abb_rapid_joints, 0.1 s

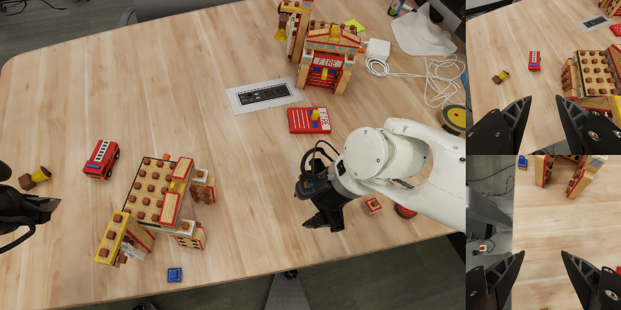R joints 11 -11 -25 -113 25 28 58, 351 -256 138, 7 28 -96, 100 -7 6, 61. L joints -32 -15 37 -113 -110 49 19, 457 254 224, 47 -21 -86, -41 -91 0, 42. Camera 171 -46 744, 50 -12 -86, -24 -97 0
T_ROB_R: MoveAbsJ [11.5,-11.5,-25.1,-113.2,25.2,28.2,57.6], vmax, fine, tool0;
T_ROB_R: g_MoveTo 60.7;
T_ROB_L: MoveAbsJ [-32.4,-15.4,36.6,-113.2,-110.4,49.1,18.6], vmax, fine, tool0;
T_ROB_L: g_MoveTo 41.5;

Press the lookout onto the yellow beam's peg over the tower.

T_ROB_R: MoveAbsJ [8.2,-9.2,-24.2,-106.9,17.1,20.5,62.7], vmax, fine, tool0;
T_ROB_R: g_MoveTo 60.0;
T_ROB_L: MoveAbsJ [-32.5,-15.4,36.7,-113.2,-110.4,49.1,18.6], vmax, fine, tool0;
T_ROB_L: g_MoveTo 42.1;
